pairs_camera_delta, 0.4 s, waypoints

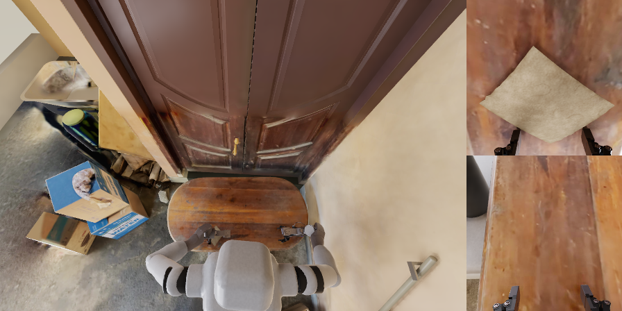R 330 562 1368, -64 38 67, -1 -88 48, 70. L -170 586 1395, -6 48 87, 2 88 -48, 70. Camera 1519, -1 -48 -88

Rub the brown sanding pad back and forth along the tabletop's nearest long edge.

R: position x=+0 y=+0 z=+0 rotation rx=+0.1 ry=+0.0 rz=+0.1 | L: position x=+65 y=-1 z=+0 rotation rx=+0.0 ry=+0.3 rz=+0.0
